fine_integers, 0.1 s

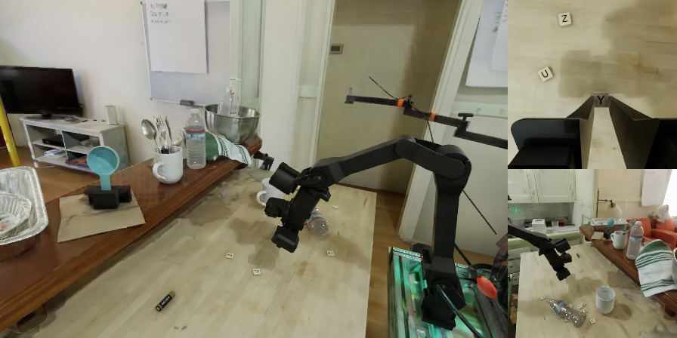R 393 -8 47, 35 3 -94, 8 -100 0, 15. Camera 226 614 536, 35 -85 -39, -92 -40 4
39318,-844,4749,-30766,-1213,-5569,1529

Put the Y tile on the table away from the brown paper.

36355,-743,3883,-30897,-427,-5607,1173
